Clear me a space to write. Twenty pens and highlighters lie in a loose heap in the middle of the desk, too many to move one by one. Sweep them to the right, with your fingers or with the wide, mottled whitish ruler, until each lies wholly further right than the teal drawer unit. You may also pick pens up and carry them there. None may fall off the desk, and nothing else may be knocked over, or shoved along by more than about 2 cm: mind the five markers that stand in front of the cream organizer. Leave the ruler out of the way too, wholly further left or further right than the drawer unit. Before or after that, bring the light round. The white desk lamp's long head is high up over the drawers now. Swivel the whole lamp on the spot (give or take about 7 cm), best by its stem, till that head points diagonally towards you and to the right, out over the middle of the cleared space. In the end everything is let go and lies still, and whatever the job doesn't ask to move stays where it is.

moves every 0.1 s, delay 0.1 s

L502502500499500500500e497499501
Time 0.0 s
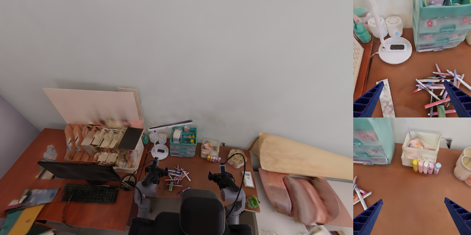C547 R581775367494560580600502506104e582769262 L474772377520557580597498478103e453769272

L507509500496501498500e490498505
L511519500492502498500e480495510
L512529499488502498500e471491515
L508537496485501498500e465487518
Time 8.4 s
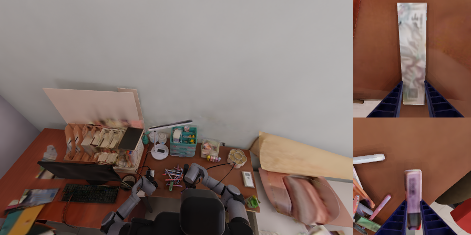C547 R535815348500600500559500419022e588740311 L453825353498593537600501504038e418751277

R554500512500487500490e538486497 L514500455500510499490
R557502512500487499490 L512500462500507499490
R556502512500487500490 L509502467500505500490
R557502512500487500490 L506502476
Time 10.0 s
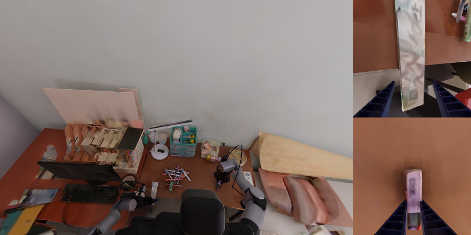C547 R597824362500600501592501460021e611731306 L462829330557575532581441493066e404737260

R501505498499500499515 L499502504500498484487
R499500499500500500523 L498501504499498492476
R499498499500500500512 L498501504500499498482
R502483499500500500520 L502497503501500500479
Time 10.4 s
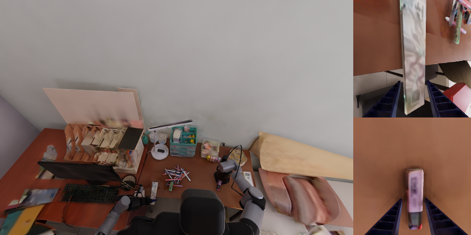C547 R597825361500600500591500460045e611730306 L462830331567567532572431495038e407742259

R501467500500500500515 L505497501500500500487
R502463504504497499518 L505496501500500500486
R502467506509493499511 L505497500500500500487
R504471504512491498506 L502495500501500500480
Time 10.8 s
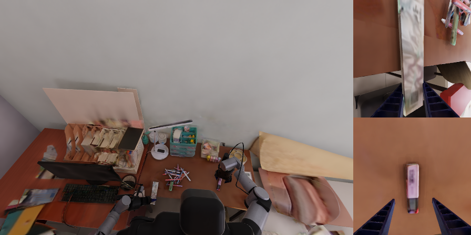C547 R598812362501600506593501463068e618725302 L464828331567567533572430496030e407741258

R505472505514490498500 L501494500501500500480
R505472505515489498500 L497493502501500500480
R506472505516489498500 L494492502
R505472505515489498500 L494493501
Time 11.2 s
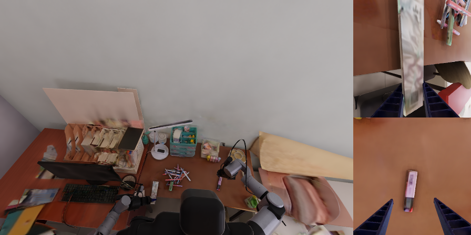C547 R601800365503596528597504478069e629719293 L463825331567566533571430495030e406740258

R506472504515489497500 L497495501
R505476504513490498500 L500497501
R504481502510492498500 L501498501
R502489502506496499500
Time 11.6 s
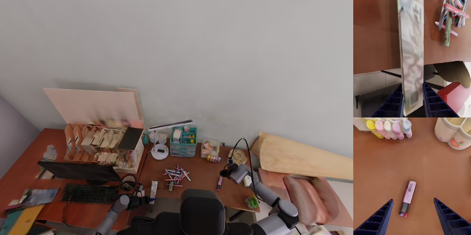C547 R604790367501589545600503492069e635713284 L462824331567566533571430495030e405739258

R500497500
hold
hold
hold
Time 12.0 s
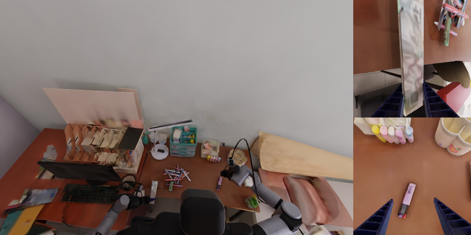C547 R604789367500588547600503493069e636711282 L462824331567566533571430495030e406739258

L500508500
L500516500
L501515500
L501510501
L501505501500500500514
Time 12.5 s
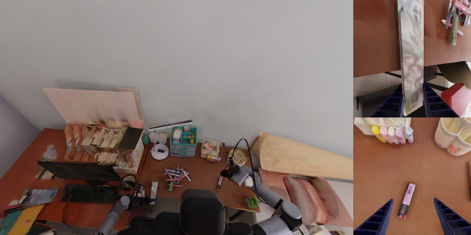C547 R604789367500588547600503493069e636711282 L462829332567566533572430495030e408742258

L501502500499500500513
L502500500499500494514
L503499500499501488505
L502500501499499486500
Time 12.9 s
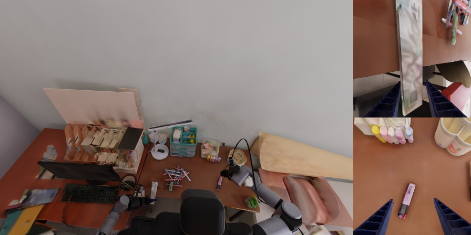C547 R604789367500588547600503493069e636711282 L463829331573561531565424495045e410745259

L501500503499499486500
L500500502499499492485
L499500503500499498485
L500499502500500500491
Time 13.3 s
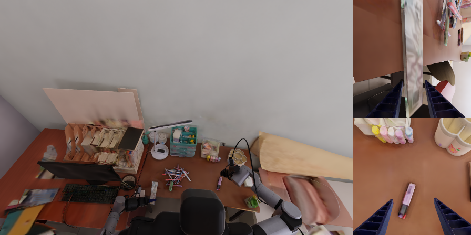C547 R604789367500588547600503493069e636711282 L463829331579552532556417496032e414750262

hold
hold
hold
hold
L502497500501500500487
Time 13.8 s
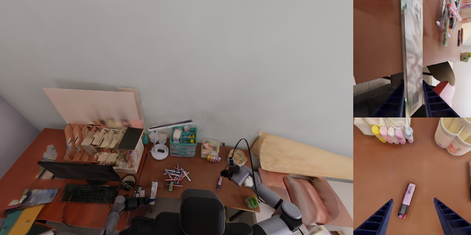C547 R604789367500588547600503493069e636711282 L463829332579552532556417497031e414749262

L503495500500500500487
L502496499500500500488
L501497499500500500494
L500498498500500500493
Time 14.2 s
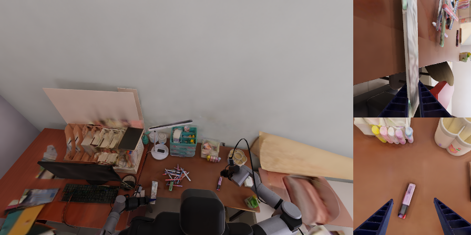C547 R604789367500588547600503493069e636711282 L465827332580552532556417496014e413749261

L498497499
L494496500
L491494500
L493495500
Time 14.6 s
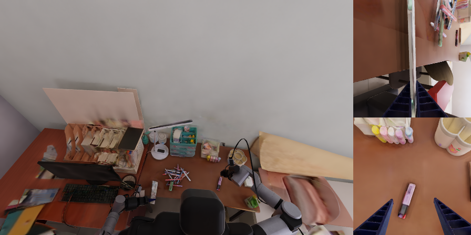C547 R604789367500588547600503493069e636711282 L463825332579552532556417496009e412748261

L495497499
L498497499499499500491
L500497499499499500491
hold
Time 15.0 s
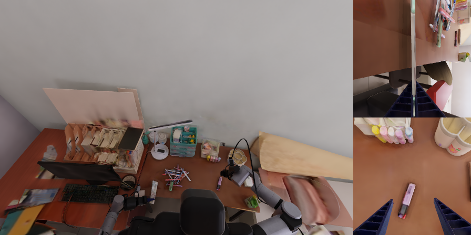C547 R604789367500588547600503493069e636711282 L462824332579552532556417497005e412747260

hold
L498501499
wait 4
L500493503501500507496
L500485506501500514496
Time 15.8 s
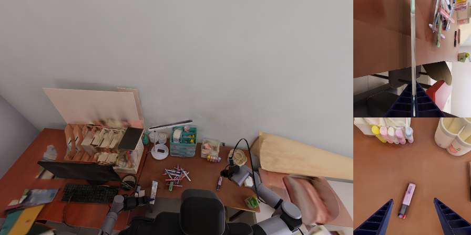C547 R604789367500588547600503493069e636711282 L461824332576556533560420498005e410744261

L505485516502503518496
L507493525502504519496
L507495533503504519496
L506497534503504519496
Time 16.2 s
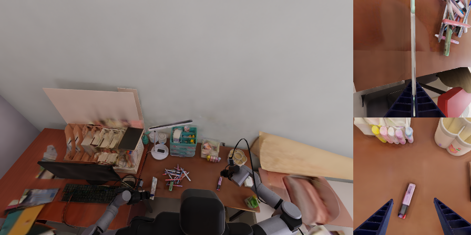C547 R604789367500588547600503493069e636711282 L460821341558575532580440495005e404736267

L507498535503504519496
L507499535503504519496
L507501533503504516496
L509504531502503513496
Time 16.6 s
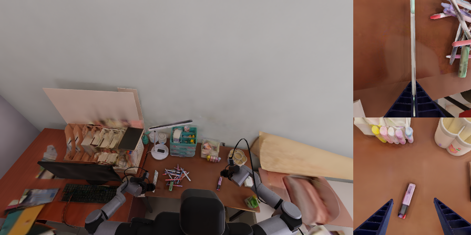C547 R604789367500588547600503493069e636711282 L461822355537587533593464489005e405734281

L506505526501502510496
L506503521501502508496
L503502511501501504514
L504500503500501500505
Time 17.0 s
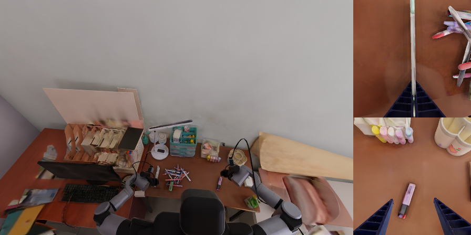C547 R604789367500588547600503493069e636711282 L463823364527590534596476487007e410738289

hold
hold
hold
hold
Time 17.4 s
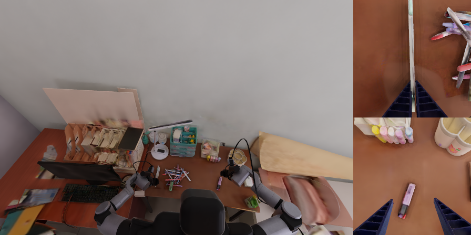C547 R604789367500588547600503493069e636711282 L463823364528590534596476486008e411738290

hold
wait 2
L500500500500500500492
L500500500500500500492
hold
